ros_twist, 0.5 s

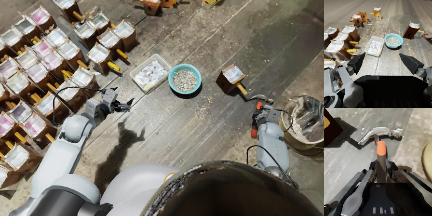R 617 -349 25, 61 -3 -79, -6 -100 0, 25. L 420 327 285, 79 -22 -57, -27 -96 0, 92. Camera 106 56 1236, 30 9 -95, 30 -96 0

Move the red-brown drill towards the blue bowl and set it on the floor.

right_twist: {linear: {x: 0.003, y: -0.001, z: -0.005}, angular: {x: 0.00, y: 0.00, z: 0.00}}
right_gripper: {position: 0.053}
left_twist: {linear: {x: 0.000, y: 0.000, z: 0.000}, angular: {x: 0.00, y: 0.00, z: 0.00}}
left_gripper: {position: 0.092}
